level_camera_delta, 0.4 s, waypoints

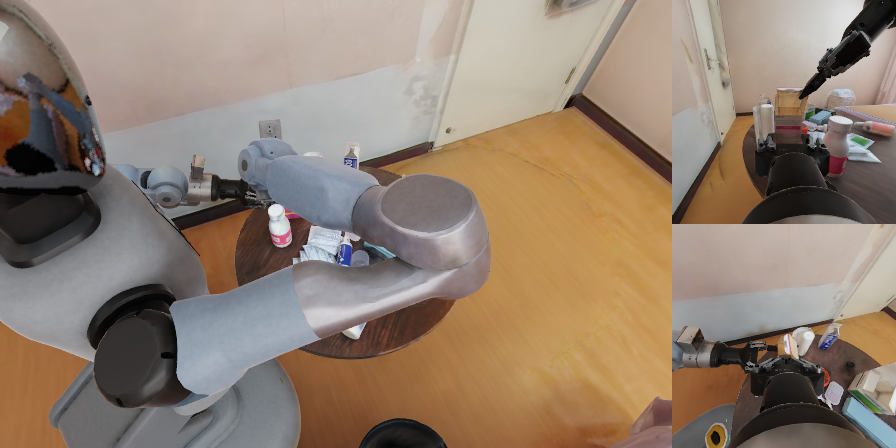R -133 701 669, -5 77 64, 100 -1 10, 0. L -141 792 696, 96 26 13, 14 0 -99, 61. Camera 870, -1 80 60, 100 1 0

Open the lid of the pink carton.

R516496501 L500500500500500500496
